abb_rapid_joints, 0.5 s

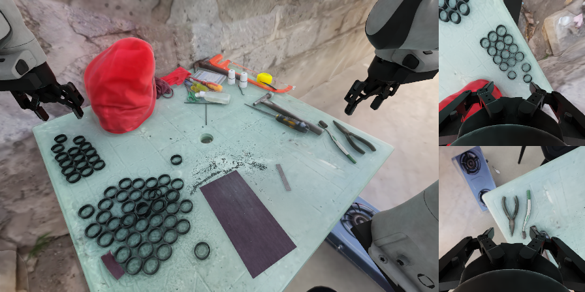R joints -33 -11 15 -166 7 156 110, 322 -518 103, 0 0 -100, 0 100 0, 85. L joints 1 16 -10 -130 6 146 132, 531 316 100, 0 1 -100, 17 99 1, 85. Camera -29 20 464, 66 -19 -73, -28 -96 0
T_ROB_R: MoveAbsJ [-33.4,-11.1,15.0,-166.4,6.8,155.6,110.0], vmax, fine, tool0;
T_ROB_R: g_MoveTo 84.6;
T_ROB_L: MoveAbsJ [1.1,16.2,-10.0,-130.0,5.7,146.1,131.6], vmax, fine, tool0;
T_ROB_L: g_MoveTo 84.9;

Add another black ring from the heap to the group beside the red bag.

T_ROB_R: g_MoveTo 84.5;
T_ROB_L: MoveAbsJ [1.2,16.2,-10.0,-129.9,5.7,146.1,131.6], vmax, fine, tool0;
